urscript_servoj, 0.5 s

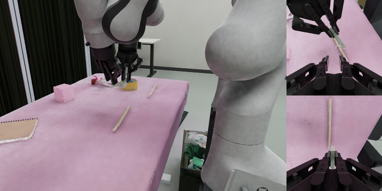R joints 21 -4 6 -144 32 141 33, 399 7 182, -7 34 -94, -97 -23 -1, 9. L joints -28 -13 15 -153 -41 145 88, 419 93 201, 9 -46 -89, -91 32 -26, 26. Camera 65 721 399, 32 -88 -35, -94 -35 1
servoj([0.3706, -0.0680, 0.0999, -2.5153, 0.5651, 2.4581, 0.5826]) # right
rq_move(229) # right
servoj([-0.4803, -0.2276, 0.2565, -2.6656, -0.7089, 2.5294, 1.5281]) # left
rq_move(176) # left

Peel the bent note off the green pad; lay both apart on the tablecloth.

rq_move(255) # right
servoj([-0.5055, -0.1830, 0.2539, -2.6593, -0.7701, 2.5633, 1.5681]) # left
